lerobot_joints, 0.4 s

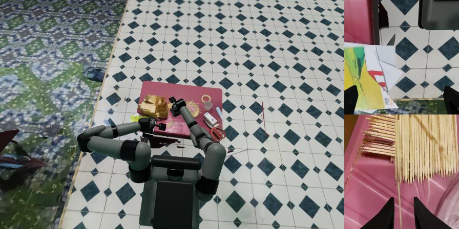R joints -23 -6 -29 -77 4 81 -8, 517 6 13, 22 13 -97, 54 -84 1, 20. L joints -54 73 -75 -141 -8 57 -58, 305 176 129, 0 1 -100, -100 3 0, 89. Camera -152 16 1259, 47 1 -88, 6 -100 2
{"right_j1.pos": -22.9, "right_j2.pos": -6.0, "right_j3.pos": -29.0, "right_j4.pos": -76.9, "right_j5.pos": 4.1, "right_j6.pos": 81.4, "right_j7.pos": -8.3, "right_grip.pos": 22, "left_j1.pos": -54.0, "left_j2.pos": 72.7, "left_j3.pos": -75.1, "left_j4.pos": -141.1, "left_j5.pos": -7.6, "left_j6.pos": 57.4, "left_j7.pos": -58.1, "left_grip.pos": 99}

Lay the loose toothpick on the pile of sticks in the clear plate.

{"right_j1.pos": -22.9, "right_j2.pos": -6.1, "right_j3.pos": -29.0, "right_j4.pos": -76.5, "right_j5.pos": 4.2, "right_j6.pos": 81.1, "right_j7.pos": -8.2, "right_grip.pos": 22, "left_j1.pos": -54.0, "left_j2.pos": 72.7, "left_j3.pos": -75.1, "left_j4.pos": -141.1, "left_j5.pos": -7.6, "left_j6.pos": 57.4, "left_j7.pos": -58.1, "left_grip.pos": 99}
